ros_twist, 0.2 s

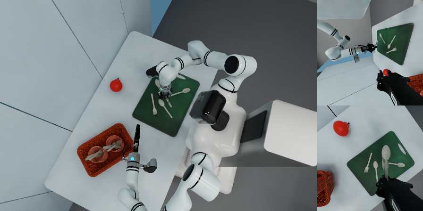R 256 -137 168, -3 2 -100, -65 -76 1, 9. L 312 110 260, 33 -89 -30, 7 34 -94, 28. Camera 138 242 1312, 11 -26 -96, -92 -39 0

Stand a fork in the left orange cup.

right_twist: {linear: {x: 0.042, y: 0.049, z: 0.071}, angular: {x: -0.02, y: -0.06, z: 0.23}}
right_gripper: {position: 0.000}
left_twist: {linear: {x: 0.000, y: 0.000, z: 0.000}, angular: {x: 0.00, y: 0.00, z: 0.00}}
left_gripper: {position: 0.028}
